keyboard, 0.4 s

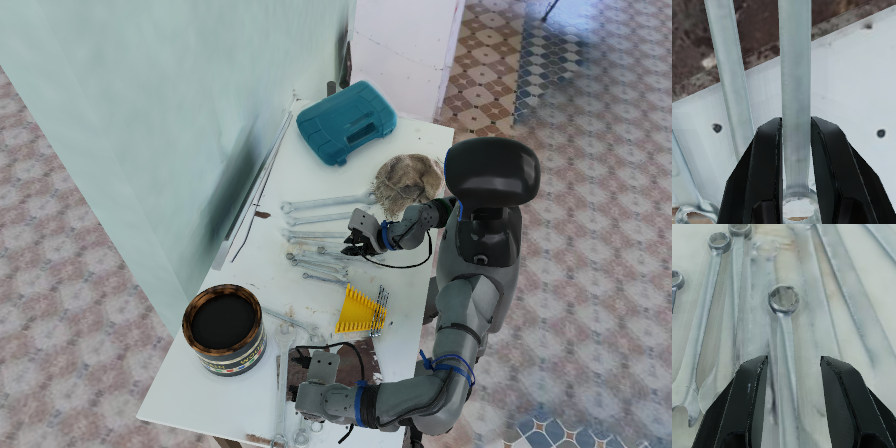R 22 940 661, -78 59 22, 27 -1 96, 25. L -31 935 291, 4 96 26, 98 1 -20, 12. Camera 980, 0 79 61, 100 0 0

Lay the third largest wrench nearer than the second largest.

R> d1 f7 s2 l1 x1 L> d3 f5 s5 q1 l1 x12
